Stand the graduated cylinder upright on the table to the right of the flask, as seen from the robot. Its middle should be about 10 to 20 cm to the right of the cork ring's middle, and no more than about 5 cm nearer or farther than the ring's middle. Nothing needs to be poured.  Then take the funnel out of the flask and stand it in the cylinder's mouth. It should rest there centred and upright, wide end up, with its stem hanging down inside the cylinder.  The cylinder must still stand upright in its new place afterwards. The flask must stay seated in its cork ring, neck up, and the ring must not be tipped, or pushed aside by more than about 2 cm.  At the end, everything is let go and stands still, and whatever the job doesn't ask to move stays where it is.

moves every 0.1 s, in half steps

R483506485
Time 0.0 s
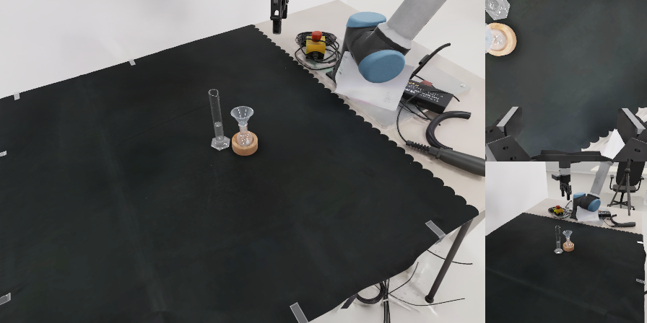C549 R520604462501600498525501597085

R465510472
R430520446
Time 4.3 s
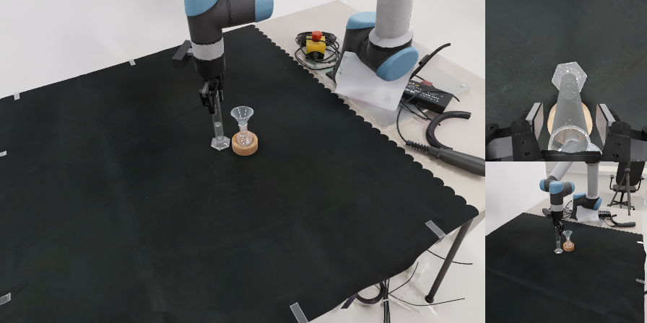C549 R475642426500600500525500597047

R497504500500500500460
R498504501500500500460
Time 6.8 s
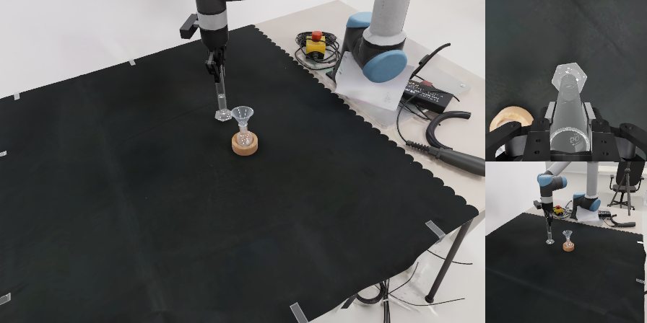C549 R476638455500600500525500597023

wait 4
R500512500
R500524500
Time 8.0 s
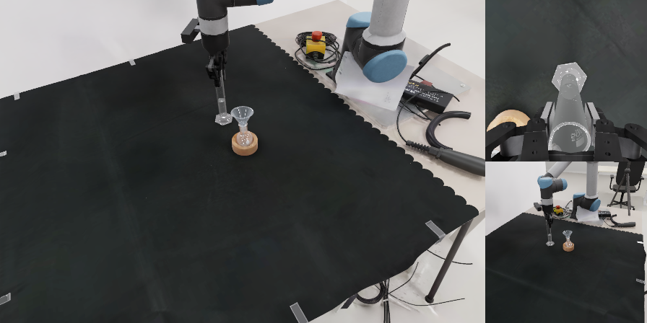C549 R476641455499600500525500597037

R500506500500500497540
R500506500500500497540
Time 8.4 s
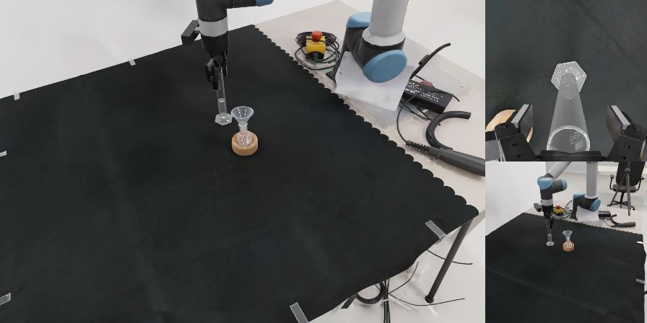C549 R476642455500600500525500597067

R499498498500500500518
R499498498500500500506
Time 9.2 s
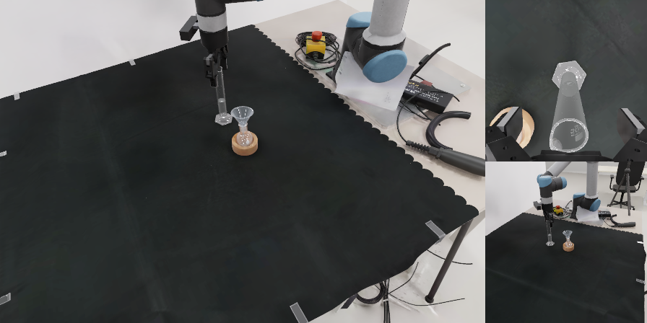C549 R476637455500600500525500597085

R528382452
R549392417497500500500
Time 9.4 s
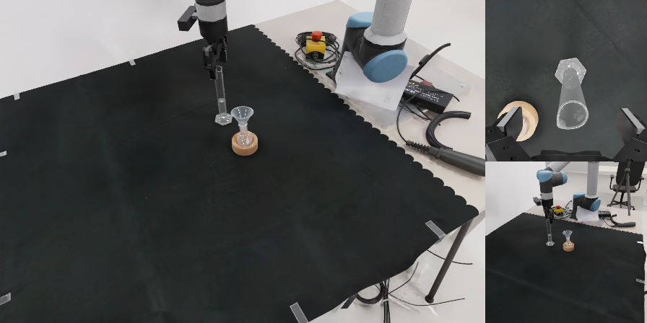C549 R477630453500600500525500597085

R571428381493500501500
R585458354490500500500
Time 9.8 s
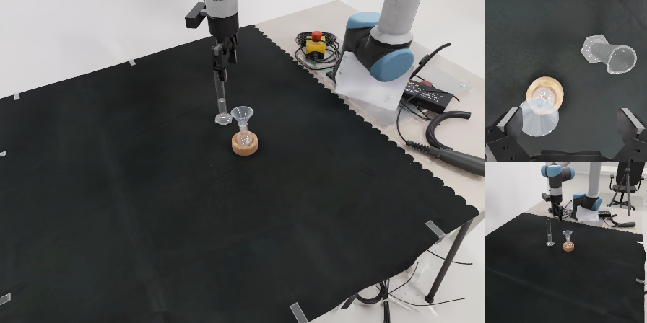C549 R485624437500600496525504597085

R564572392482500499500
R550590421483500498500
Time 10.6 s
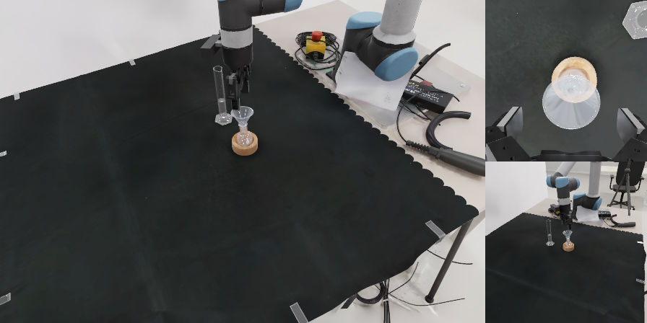C549 R492638425501599486525513596085

R503508500
R501506502
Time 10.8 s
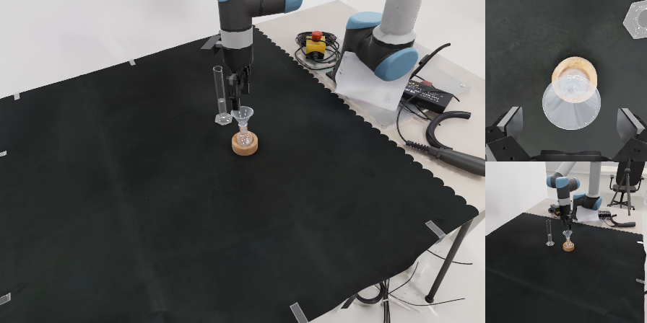C549 R492638425501599486525513596085

R501504502
R501504502
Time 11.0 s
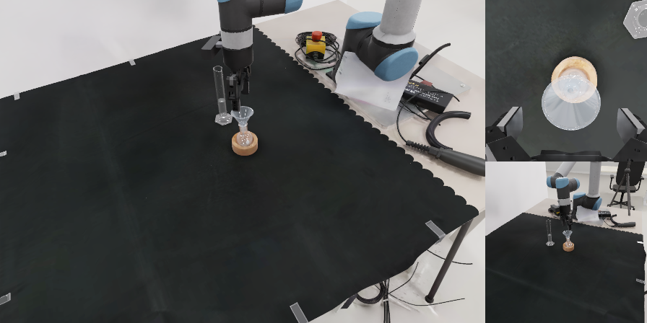C549 R493639425501599486525513596085

hold
hold
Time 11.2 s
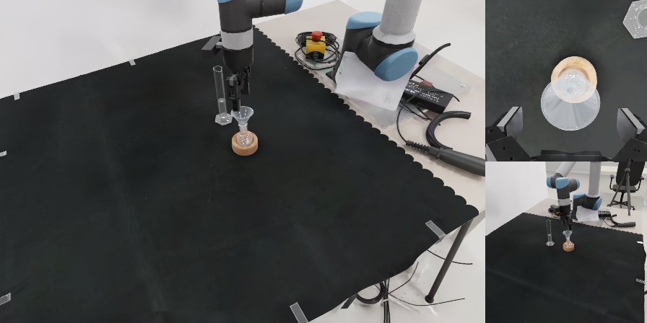C549 R493639425501599486525513596085

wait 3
R502512499
R500528497
R501542494
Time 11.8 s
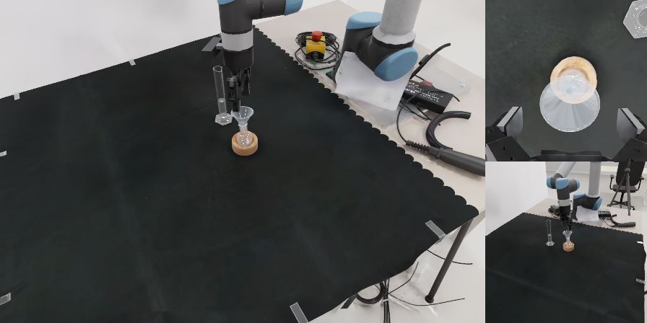C549 R493640425501599486525513596085

R502552493
R502550493
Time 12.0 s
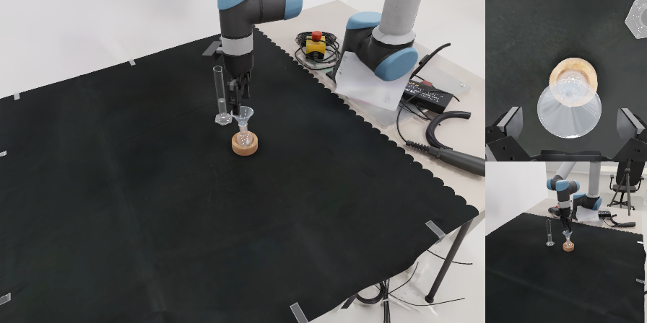C549 R493643425501599486525513596085

R502546493
R503532495
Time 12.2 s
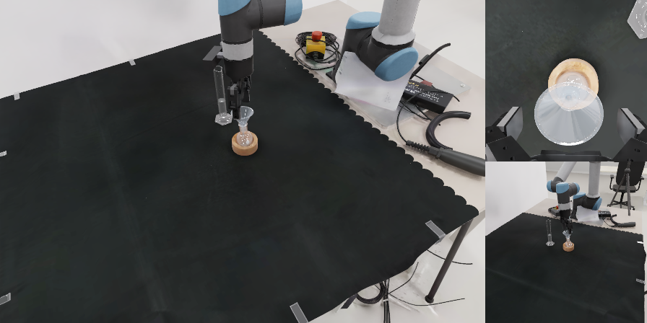C549 R493646424501599486525513596085

R503522495
R502512496500500500492
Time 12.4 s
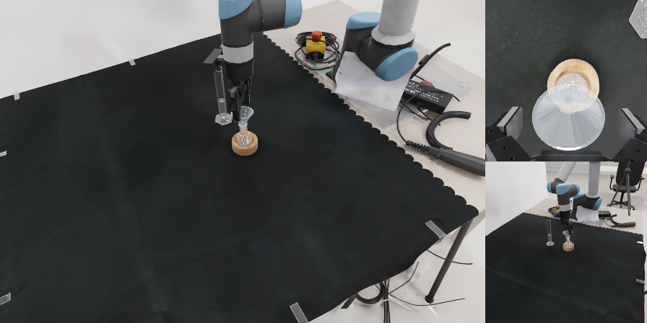C549 R493648424501599486525513596085

R502506496500500500492
R502504496500500500460
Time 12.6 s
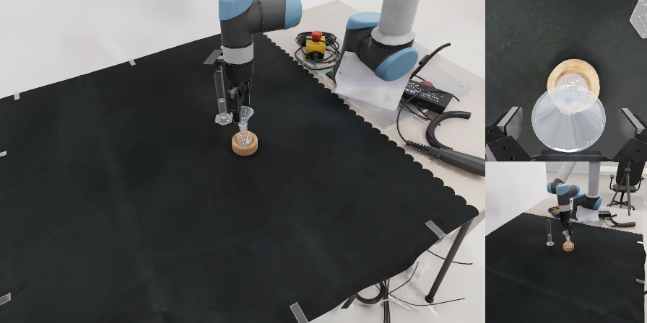C549 R493648424501599486525513596082

R503502497500500500460
R502500499500498500460
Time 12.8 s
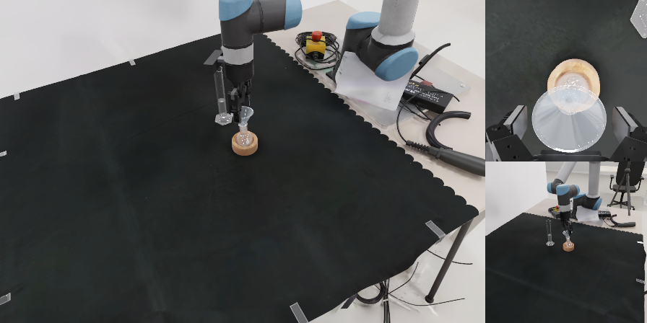C549 R493648424501599486525513596077

R502500499500498500460
R500500500500500500460
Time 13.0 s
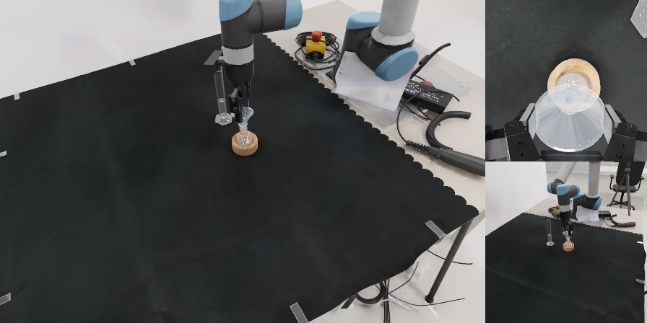C549 R493648424501599486525513596057

R500500500500500500460
R500500500499500498460
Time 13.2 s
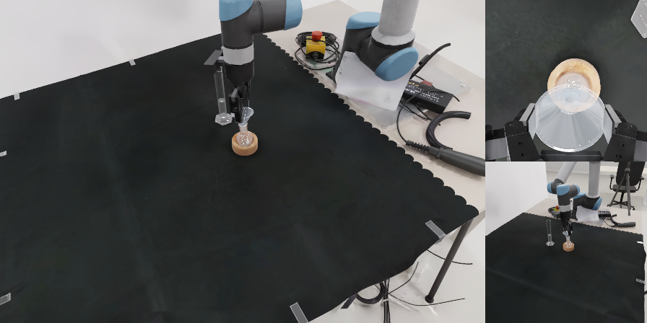C549 R493648424501599486525513596057

R500478503499500498460
R499458506
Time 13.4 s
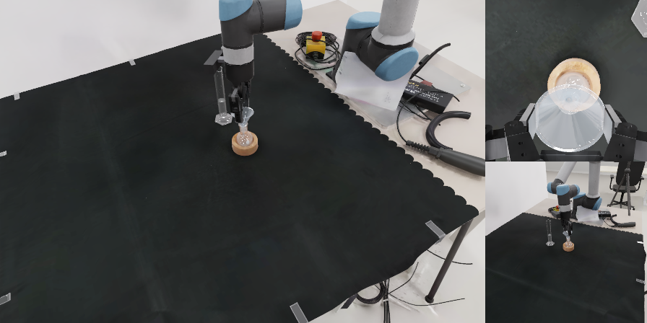C549 R493648424501599486525513596057

R499428511
R496404514
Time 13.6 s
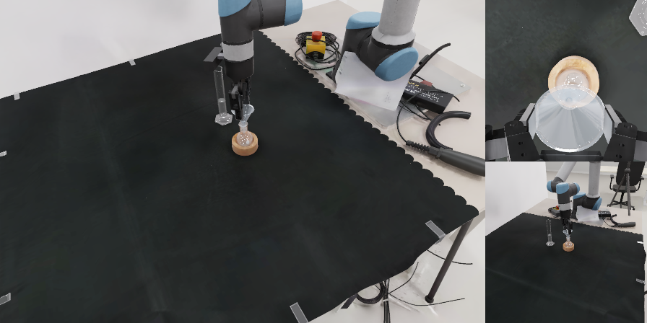C549 R493645424502599486525513596057

R495372519
R495350522
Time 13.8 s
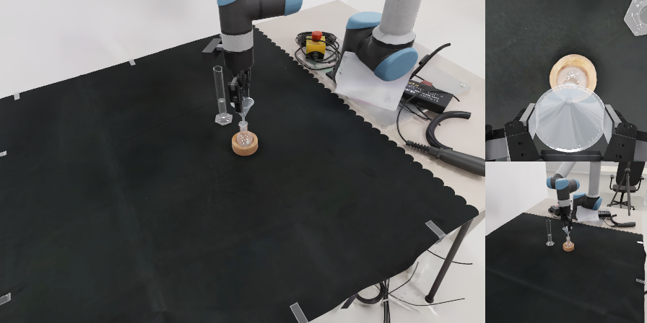C549 R493638425502599486525513596057

R490332532503500503490
R486320540505500503490
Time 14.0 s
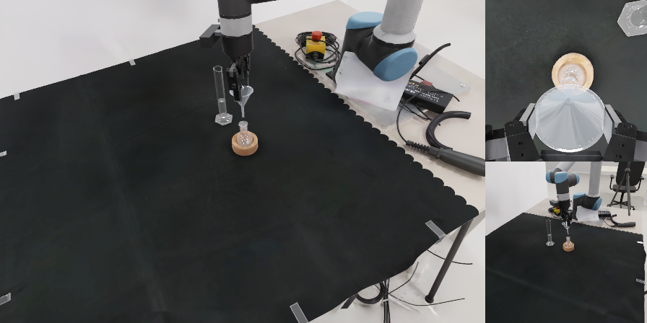C549 R493629427502599486525513596057

R467334568508500504490
R449350593513500503490
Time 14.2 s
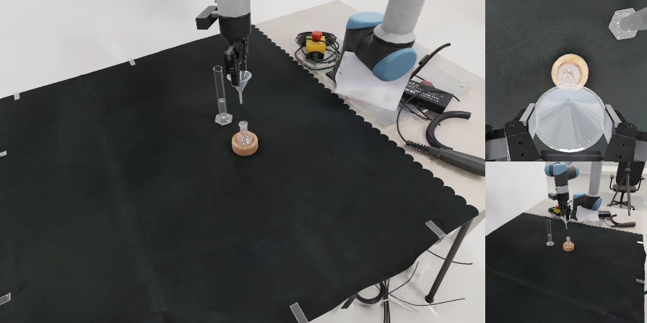C549 R492619430502599487524512596057

R432386614515500503490
R421418628517502505490
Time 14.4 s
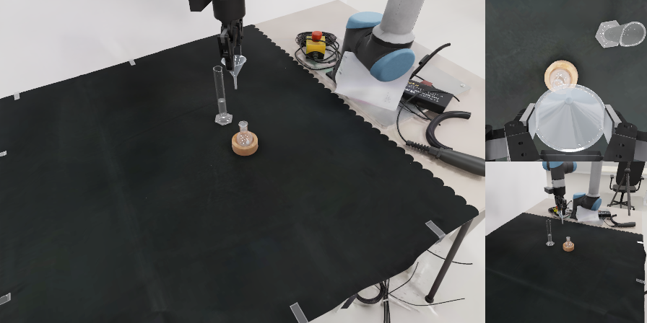C549 R488612436502600490524509597057

R423448624517502505490
R427470616517502505490
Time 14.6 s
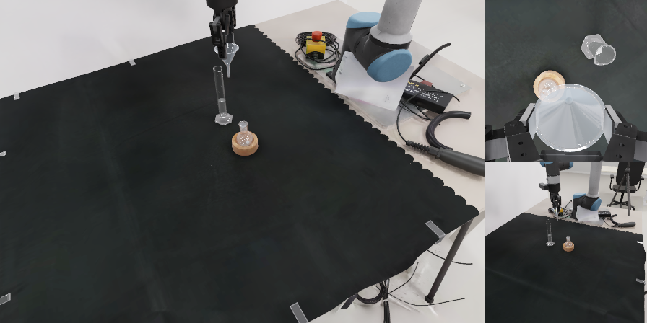C549 R484609442501600493524507597057

R439484593515500503490
R449492574513500503490
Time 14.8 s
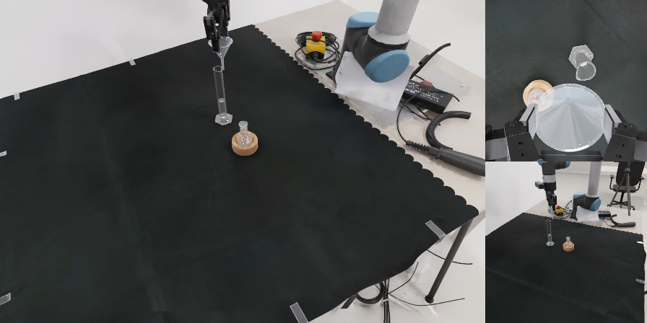C549 R479608449500600497524503597057

R466496550508500501490
R478496533
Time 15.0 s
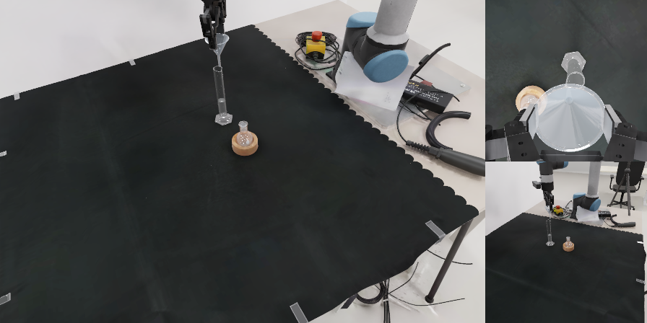C549 R477608453500600499524501597057

R487496518
R492496512
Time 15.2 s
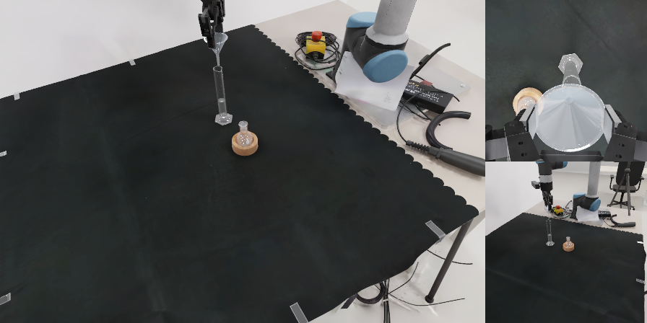C549 R477608454500600500524500597057

R495494507
R497496505
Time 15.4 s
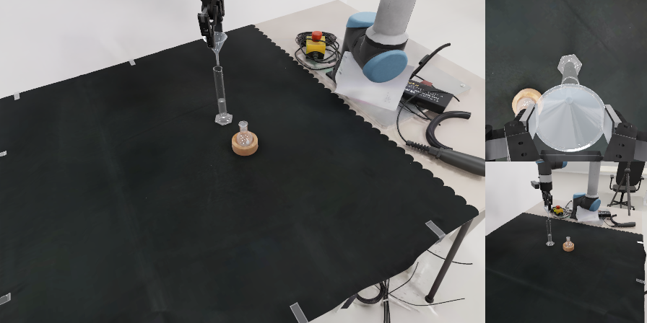C549 R476608454500600500524500597057

R497496503
hold
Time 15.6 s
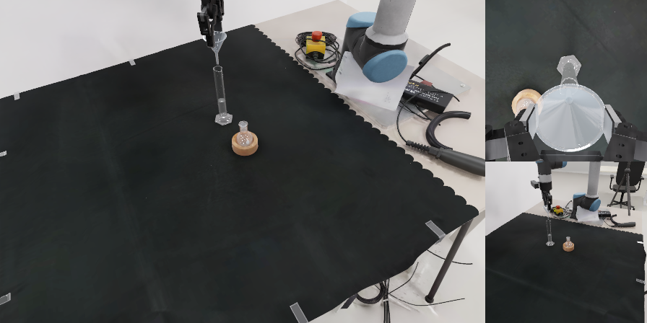C549 R476607455500600500525500597057

hold
hold
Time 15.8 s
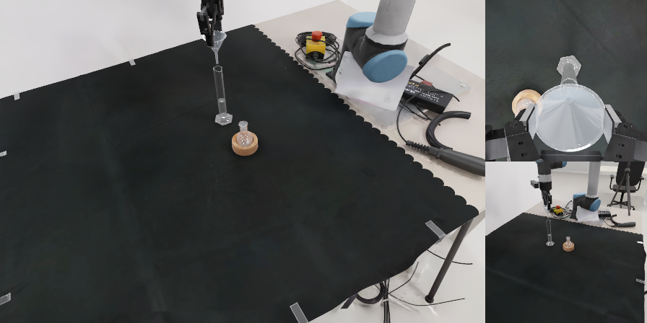C549 R476607455500600500525500597057

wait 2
R500520500
R498540501503500500490
R498562501
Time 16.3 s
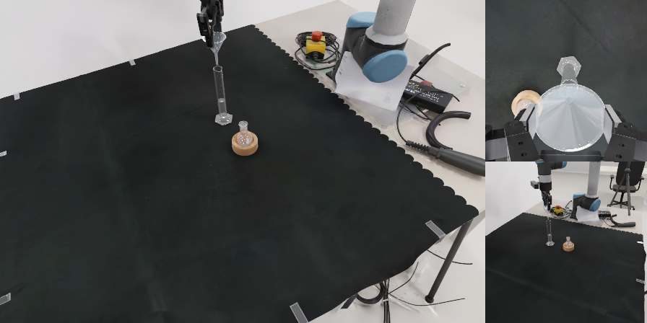C549 R476609455500600500525500597057

R500578500
R500578500
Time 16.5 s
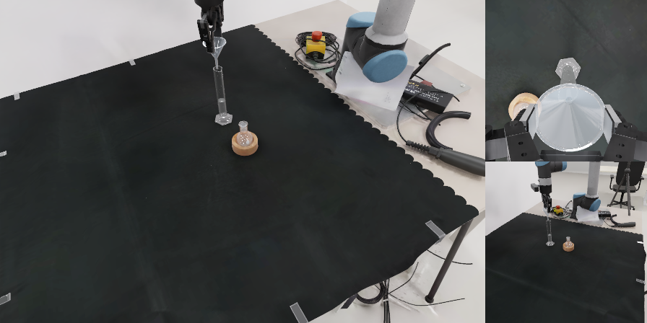C549 R475612455499600501525499597057

R502574499
R503562497
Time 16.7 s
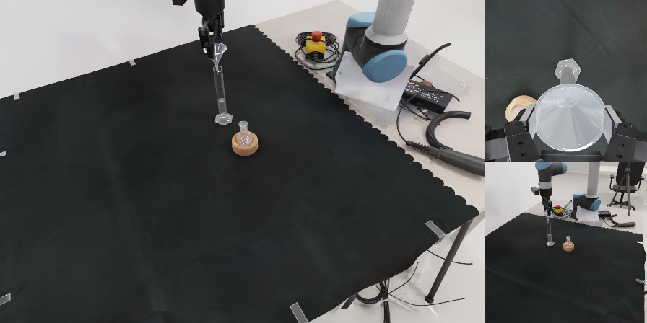C549 R475617455499600501525499597057

R503550497
R503534497
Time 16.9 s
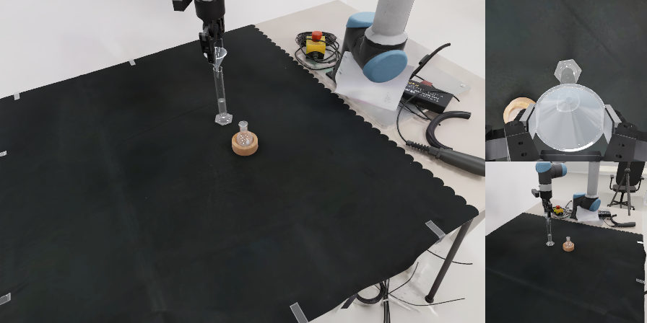C549 R475620455499600501525499597057

R503522497
R503514497
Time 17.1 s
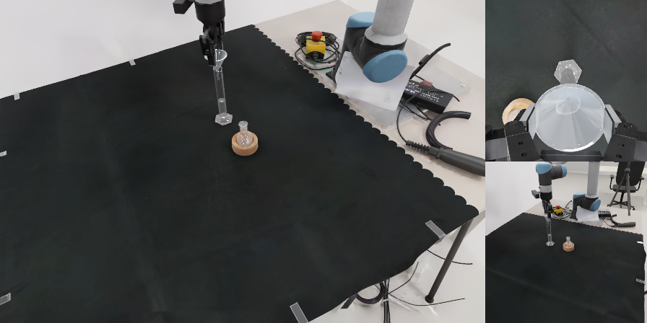C549 R475621455499600501525499597057

R504510499
R504506499
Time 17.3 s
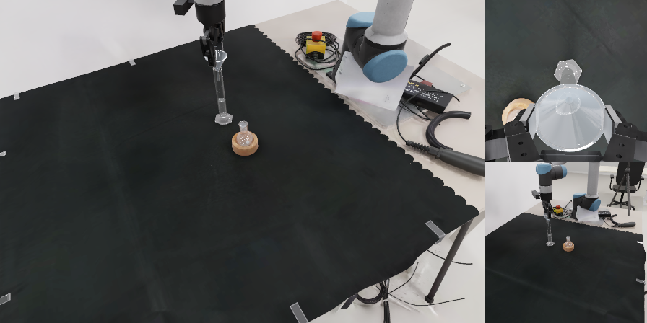C549 R475622455499600501525499597057

R503504500
hold
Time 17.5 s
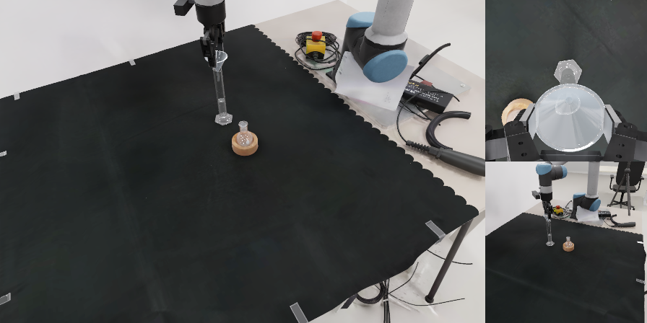C549 R475622455499600501525499597057

R502500499500500500528
R502500499499500498528
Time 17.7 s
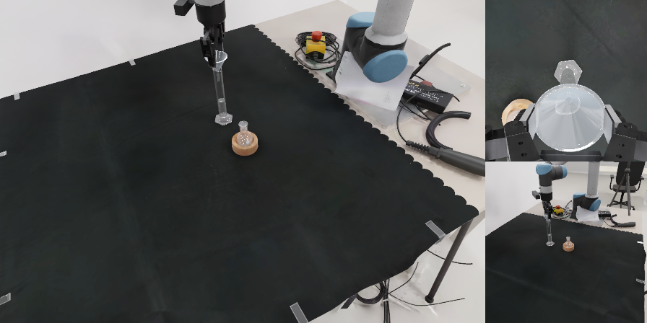C549 R475622455499600501525499597057

R503500500499500498528
R503500500499500498528
